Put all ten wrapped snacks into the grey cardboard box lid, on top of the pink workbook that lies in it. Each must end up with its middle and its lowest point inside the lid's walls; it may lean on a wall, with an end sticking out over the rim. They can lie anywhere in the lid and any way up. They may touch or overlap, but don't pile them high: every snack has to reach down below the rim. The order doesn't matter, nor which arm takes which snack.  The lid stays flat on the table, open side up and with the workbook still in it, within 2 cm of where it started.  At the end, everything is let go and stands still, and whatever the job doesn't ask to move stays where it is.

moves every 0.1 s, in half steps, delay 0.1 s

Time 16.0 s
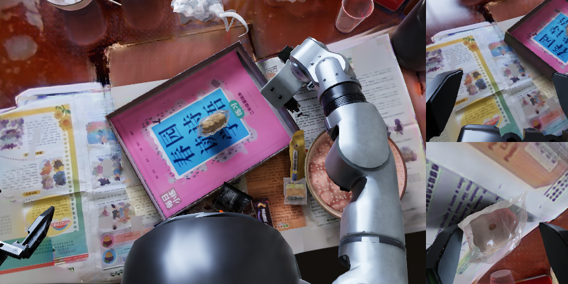C577 R544677327512595530432486572063e544614270 L431635259528558576595493470082e437633198

R505508494496500498488
R505480494496500498488
R509452495498502498488
R497440494498500502488
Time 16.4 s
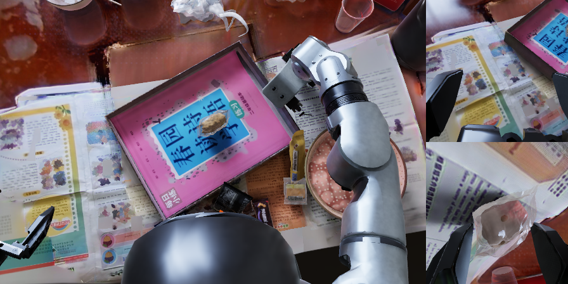C577 R546675327515594530432488572046e545614270 L431635259528558576595493470082e437633198

R479444494497498506488
R483466494498498504488
R490484497500500504488
R492496499500500504488
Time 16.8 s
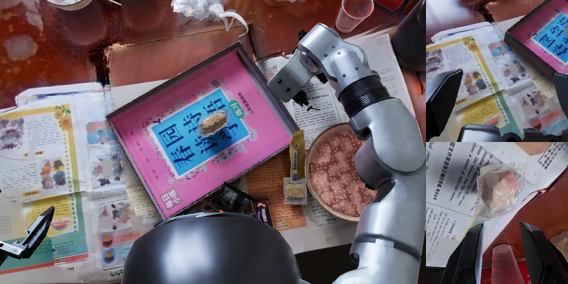C577 R546666326515594529431489572028e552610269 L431635259528558576595493470082e437633198

R496498500500502504488
R498500498500502502488
R498500498500502502491
R498500500500500502493
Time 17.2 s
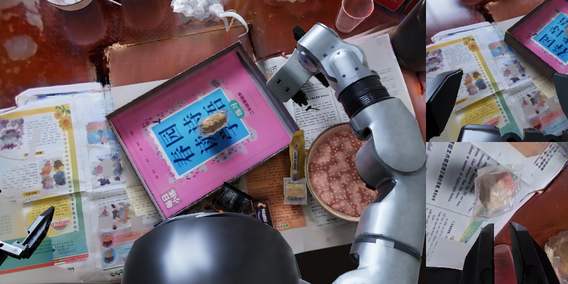C577 R545666326515594530431488572010e553610269 L431635259528558576595493470082e437633198

R500502498498502502495
hold
hold
hold
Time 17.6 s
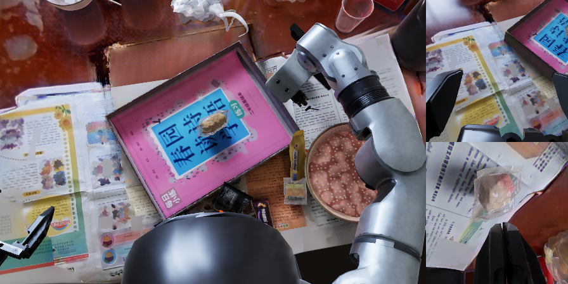C577 R545666326515594530431488572000e552610269 L431635259528558576595493470082e437633198

hold
hold
hold
hold
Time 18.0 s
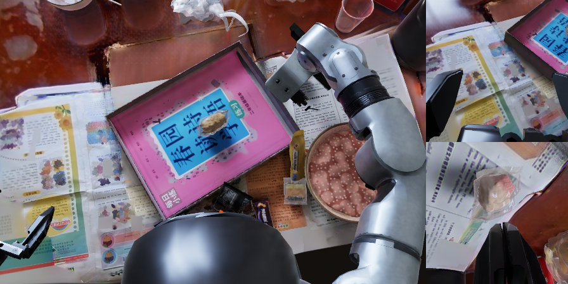C577 R545666326514595529432488572000e552610269 L431635259528558576595493470082e437633198

hold
R500500500500500500540
R500500500500500500540
R500500500500500500540
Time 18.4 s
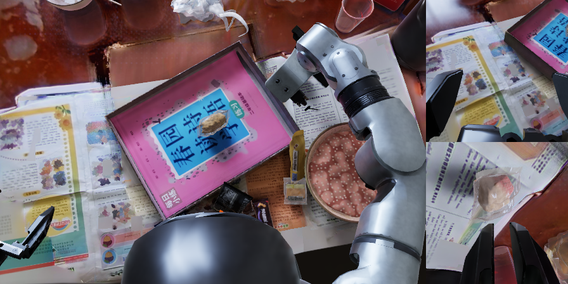C577 R545666326514595529432488572022e552610269 L431635259528558576595493470082e437633198

R500500500500500500534
R500500500500500500521
R500500500500500500508
hold
